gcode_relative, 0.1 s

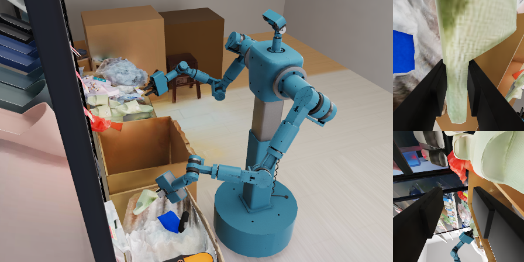R 598 -495 956, 86 49 -16, -20 3 -98, 32. L 686 260 803, 38 -57 -73, 42 -59 68, 18. Base. Camera 883 1467 1992, -25 -79 -56, -95 30 0

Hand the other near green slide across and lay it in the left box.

T1 G91 G1 X0.0 Y0.0 Z0.0 A0.0 B0.0 C0.0 S32.8
T2 G91 G1 X1.6 Y0.2 Z-4.7 A0.6 B0.6 C0.0 S0.0
